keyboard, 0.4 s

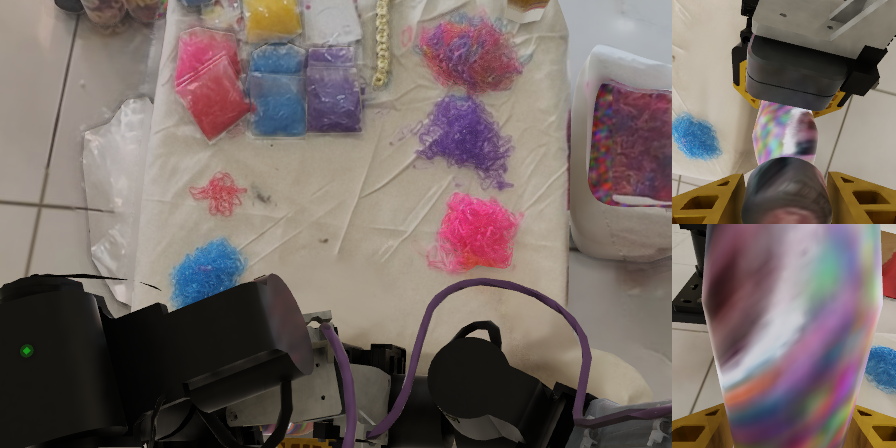R -48 790 101, -95 31 9, 6 -11 99, 47. L -77 682 92, 26 96 9, 18 4 -98, 38. Camera 1080, -1 95 31, 100 1 0

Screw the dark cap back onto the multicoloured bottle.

R> x47 L> a2 r4 w4 k3 q11 l1 x38
